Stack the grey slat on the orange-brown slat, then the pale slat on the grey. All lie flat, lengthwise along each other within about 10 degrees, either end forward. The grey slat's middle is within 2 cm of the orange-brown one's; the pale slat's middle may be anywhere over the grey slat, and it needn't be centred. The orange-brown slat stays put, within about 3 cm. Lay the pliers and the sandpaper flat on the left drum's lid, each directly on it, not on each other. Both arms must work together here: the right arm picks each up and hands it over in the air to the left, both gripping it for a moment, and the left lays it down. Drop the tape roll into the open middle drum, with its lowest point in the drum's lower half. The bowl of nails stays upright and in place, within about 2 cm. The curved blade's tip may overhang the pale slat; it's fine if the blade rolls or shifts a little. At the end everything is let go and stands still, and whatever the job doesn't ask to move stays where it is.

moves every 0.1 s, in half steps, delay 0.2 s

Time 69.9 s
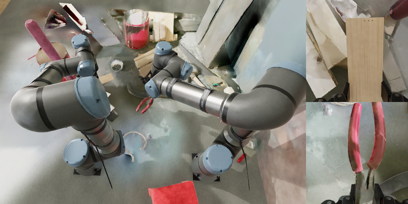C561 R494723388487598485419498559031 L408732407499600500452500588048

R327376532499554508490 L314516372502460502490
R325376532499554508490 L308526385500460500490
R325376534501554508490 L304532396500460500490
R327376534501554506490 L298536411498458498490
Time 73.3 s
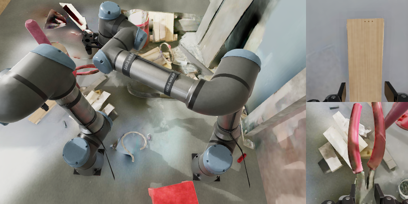C561 R436683400473596499470492595031 L334750376501600500414501550062

L533402513498508502500
L571390522495518505500
L601380531493524507500
L628368537491530508500
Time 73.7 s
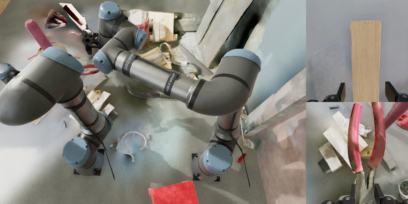C561 R436683400473596499470492595031 L337740377500600499415501552062

L645362540493534509500
L652354537497538507500
L654350535501540504500
L653344527508542499500
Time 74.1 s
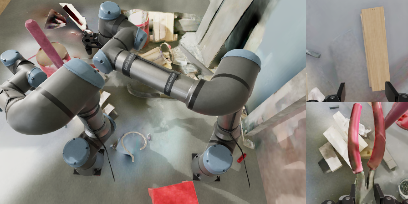C561 R436683400473596499470493595031 L352724381497600496422500563062

L650340521515544491500
L649336517520546486500
L649332515521546482500
L649332515523546480500
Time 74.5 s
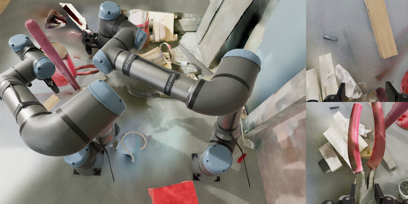C561 R436683400473596499470493595031 L370706384498600500434499575062

L649332517523546480500
L656342524521546478500
L664352531521546478500
L660376535517542479500
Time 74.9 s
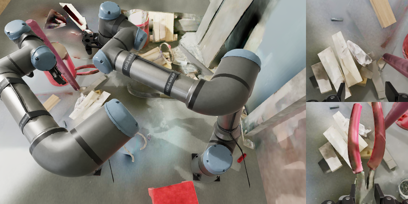C561 R436683400473596499470493595031 L388686386508599509450496586062

L654396537515536481500
L627422533511528484500
L604442527508522486500
L570462518505514491500
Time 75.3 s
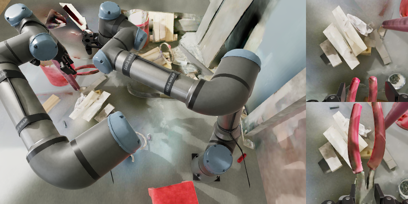C561 R436683400473596499470493595031 L407672390518597514464493593062

L543478513503510495500
L524486508502506498500
L511492504
L505494503
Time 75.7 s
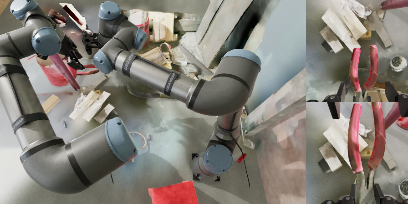C561 R436683400473596499470493595031 L415668392523596514470493595062

L503496504
L500496502
hold
hold
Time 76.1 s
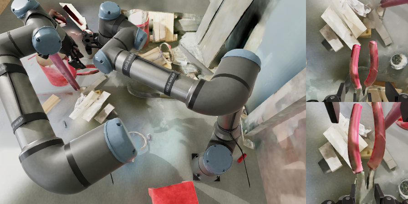C561 R436683400473596499470493595031 L416668393523596514471493595062

hold
L503526504500498500511
L505552507500498500511
L510574510500498500511
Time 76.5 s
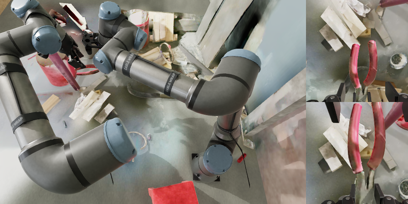C561 R436683400473596499470493595031 L416667393523596514471493595062

L514590510498500500511
L514584508498500500506
L513574506
L511558504
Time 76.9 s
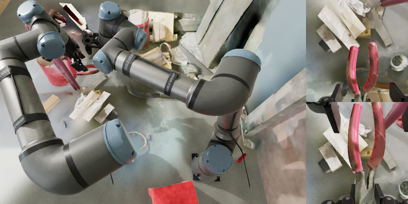C561 R436683400473596499470493595031 L417675394522596515470492595073

L509546503
L506532501
L504522499
L502516500
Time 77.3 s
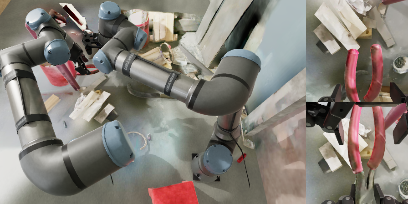C561 R436683400473596499470493595031 L418681395522596515470493595074

L502510498
L502508498
L500504498
hold
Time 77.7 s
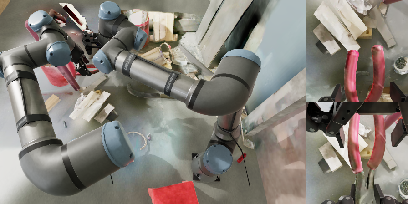C561 R436683400473596499470493595031 L419683395522596514470493595074

hold
L500498500502500500460
L500498500502500500460
L500498500502500500460
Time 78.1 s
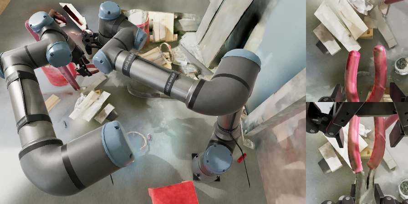C561 R436683400473596499470493595031 L419683395522596514470493595074

hold
L500498500500500500460
L500500500500500500460
L500500500500500500460
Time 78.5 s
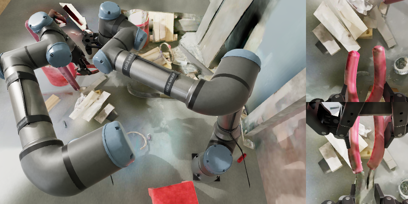C561 R436683400473596499470493595031 L419683395522596515470492595053

L500500500500500500460
R500500502500500500516
R500500502500500500516
R504486501500500498516
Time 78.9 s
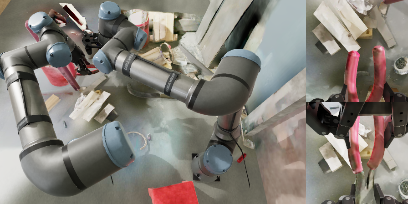C561 R436683400473596499470493595032 L419683395522596515470492595053

R508472501500500498516
R514446502500500500516
R522424500
R544434509500504500500 L494492511500498500490
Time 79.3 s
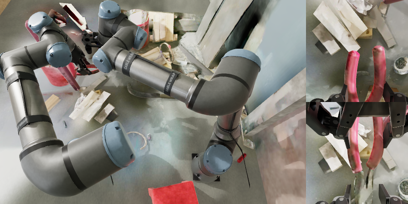C561 R437681400474596499471493595047 L419683395523596515470492595053

R564452516500506498500 L488482524502496502490
R601494533499514496500 L474464549505492503490
R634530546499520494500 L462444572509490505490
R660562558499524492500 L444420601513486506490
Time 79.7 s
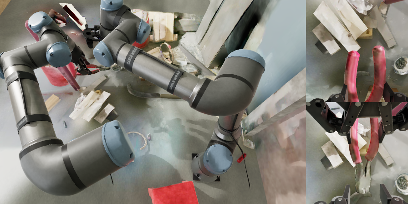C561 R442674401474596500472493596047 L418683396522596515469492595053

R677582565499526492500 L432404623517482507490
R686592568499528492500 L419386644521480506490
R692596567499530492500 L411374657525478506490
R696596564499530492500 L404364663527480504490
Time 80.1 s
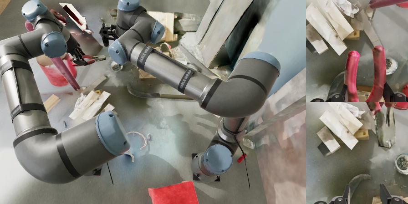C561 R461681409477597502482494598047 L411673408519596521464487592053

R699596561497530492500 L400358665531480503490
R700596557497530494500 L397352660536486498490
R702594555497530494500 L394348652539490493490
R704594554495530495500 L378366639538500487490
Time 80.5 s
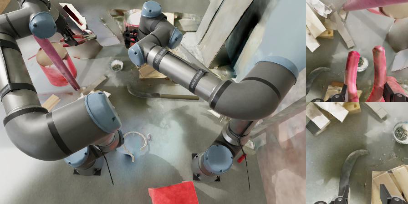C561 R485693417480598503494495600047 L400658428515593533457476587053

R704592554495530497500 L363384627533506482490
R701594561495530497500 L338424611521512480490
R696596568496530499500 L320458598508516478490
R686600582496528499500 L317498578496518478490
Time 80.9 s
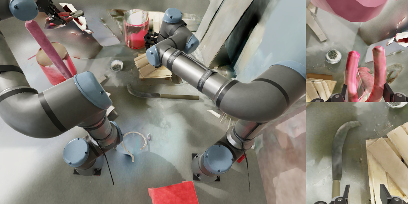C561 R509704424482598504507497600047 L385643444521586547455466583053

R680604593496526499500 L318530562488518480490
R665608610496524499500 L338576528481514485490
R655610624496522501500 L358612500478510490490
R636610641498518500500 L391648466479504495490
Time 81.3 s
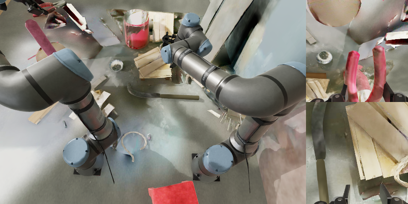C561 R531716434484599505519498598047 L364643453532585543458472586053

R621612652498516500500 L417674441478500500490
R603612661498512500500 L447690418480496503490
R587614666498510500500 L469700404481494505490
R565608641498506500500 L487686401483492507490
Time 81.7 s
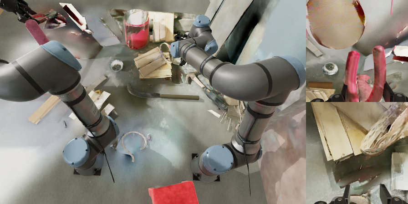C561 R547729452484599505526499596047 L351662449534588534459481589053

R546600616 L500674403487492508490
R527590576 L506642418489492506490
R514580546 L509614432493494505490
R506558523 L506576454495496505490
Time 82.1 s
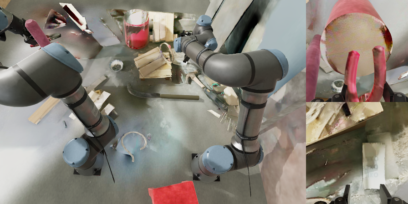C561 R554742468484599505529500596047 L349684438530591529457486589053

R502538512 L503546471
R501522504 L501524484
R500510502 L501510492
R500506500 L499504496
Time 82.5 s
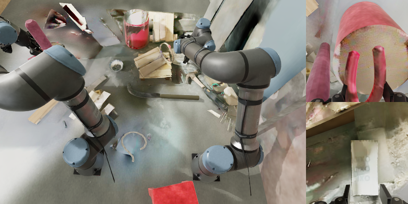C561 R555748471484599505529500596047 L350693432529592528456487589053

hold
hold
hold
hold
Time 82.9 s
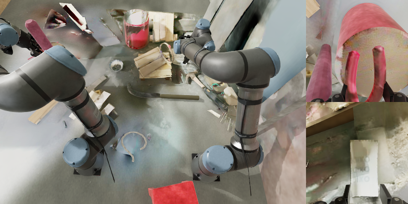C561 R555749471484599505529500596047 L350693432528592528456487589053

hold
R494516503500500500516 L498516500
R487532504500500500516 L498534500
R487540506500500500516 L498548498
R485544505500500500516 L498560498
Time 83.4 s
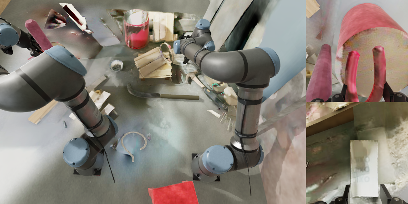C561 R555750471484599505529500596047 L350694432528592528456487589053

R487540504500500500510 L500556498
R490534502 L500550498
R492524501 L500542498
R494516499 L500534500
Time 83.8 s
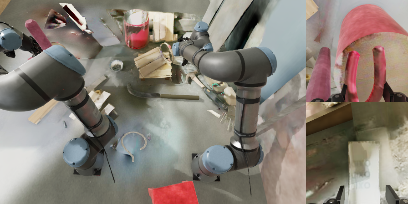C561 R554755472484599505529500596063 L350700432528592528456487589053

R496508499 L500524500
R498504498 L500516500
L500510500
L502508500
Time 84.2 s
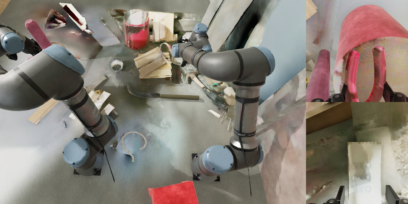C561 R553757472484599505529500596063 L350703432528592528456487589053

L502506500
hold
hold
hold
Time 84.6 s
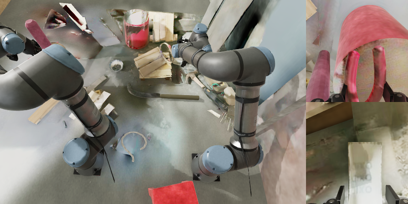C561 R553757472484599505529500596063 L350704431528592528456487589053

hold
hold
R500498502500500500460 L500498500500500500514
R500496502500500500460 L500496500500500500511
R500496502500500500460 L500498500500500500511
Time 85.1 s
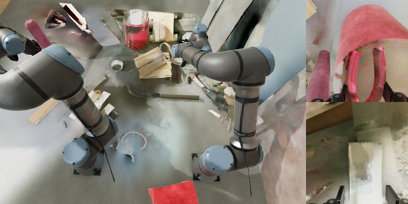C561 R553757472484599505529500596063 L350705431528592528456487589053

R500498502 L500498500500500500511
R500498502500500500460 L498498500500500500511
R500498502500500500460
R500498500500500500461
